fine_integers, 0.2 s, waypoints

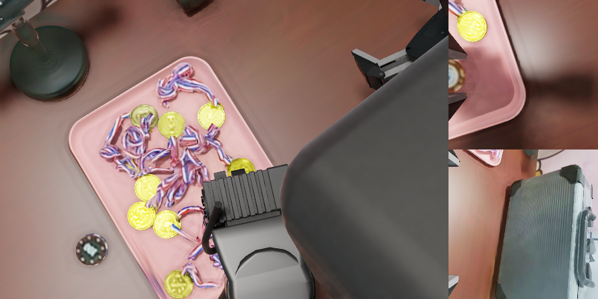R 260 -224 148, 80 15 -58, 17 -99 -1, 107. L 176 36 37, -1 1 -100, -91 41 1, 38. Camera 132 101 946, 14 -11 -98, -60 -80 0
26037,-22399,14812,-27019,-2195,-14005,10660,17620,3550,3692,-17027,26384,244,3826

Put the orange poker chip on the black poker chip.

26037,-22400,14811,-27019,-2195,-14005,10660,17680,3011,6033,-17032,26403,13,2714
